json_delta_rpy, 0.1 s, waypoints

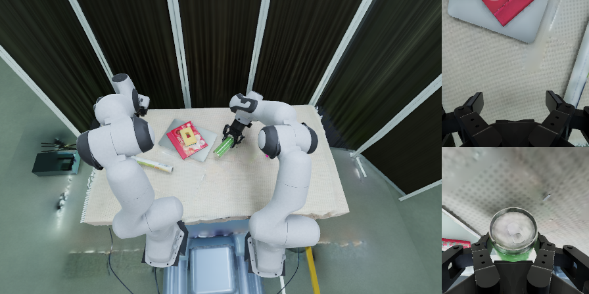R 525 -25 49, -53 40 -75, -60 -80 -1, 54. L 546 473 162, 0 0 -100, -100 -1 0, 85. Camera -190 -17 1230, 50 2 -87, 8 -100 2

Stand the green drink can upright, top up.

{"right": {"position": {"x": -4.1, "y": 0.8, "z": 33.3}, "rotation": {"roll": 0.1, "pitch": 1.2, "yaw": -0.4}, "grip": 0.64}, "left": {"position": {"x": 0.2, "y": -0.4, "z": -0.3}, "rotation": {"roll": 0.2, "pitch": -0.2, "yaw": -0.5}}}
